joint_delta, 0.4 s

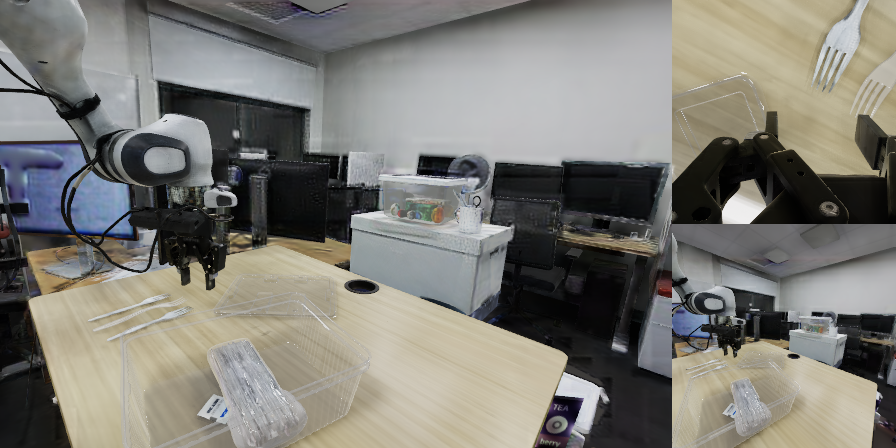R joints 2 8 1 -138 1 149 -16, 503 30 56, 3 0 -100, -34 94 -1, 60. Camera 141 -597 353, 79 57 -22, 59 -80 5

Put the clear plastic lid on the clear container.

R455625498668498437347501
